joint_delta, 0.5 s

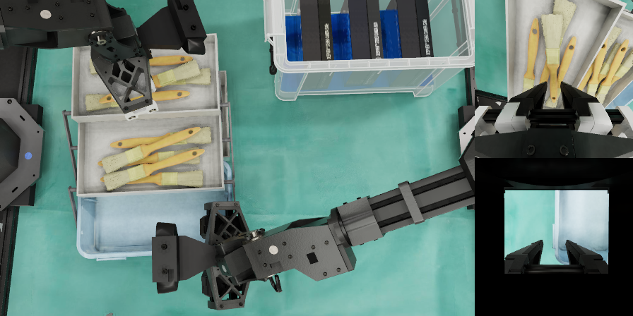R joints 20 33 -8 -10 43 23, -170 67 67, -2 41 -91, 100 6 0, 41. L joints 18 -6 28 -1 68 -2, 93 178 138, 0 2 -100, -94 -35 0, 24. Camera -150 0 799, 18 3 -98, 1 -100 -2

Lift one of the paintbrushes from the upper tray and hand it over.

R495496508505491492465 L501517517500466496501
